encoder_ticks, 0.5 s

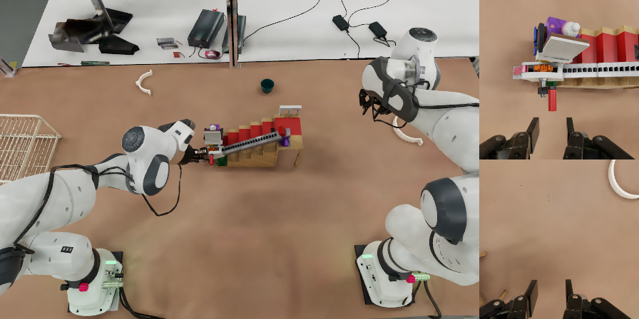R joints -43 -17 45 -132 15 118 17, 472 -482 286, 0 0 -100, -40 -92 0, 36. L joints -5 -16 -52 -151 -45 164 -19, 336 123 226, 28 -39 -88, -1 -92 40, 36. Camera -157 -10 1206, 44 0 -90, -2 -100 -1
1553,1849,2561,544,2219,3396,2241,36,1993,1866,1452,332,1534,3917,1833,36

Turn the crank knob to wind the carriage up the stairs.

1553,1849,2561,544,2219,3396,2241,36,2038,1929,1401,332,1575,3984,1803,36
